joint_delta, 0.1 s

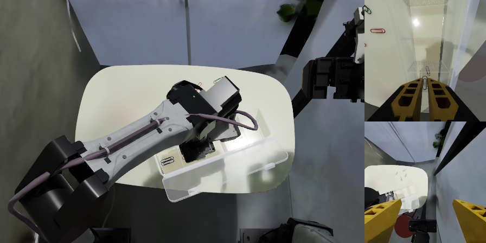R joints -12 76 97 -84 -6 -10, 272 -267 301, 47 2 -88, 1 -100 -2, 94. L joints -49 102 73 -58 0 23, 221 -17 65, 4 -3 -100, -94 -33 -3, 7. Camera 1 -2 853, 33 1 -94, 0 -100 -1

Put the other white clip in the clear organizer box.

L501527461530502491515
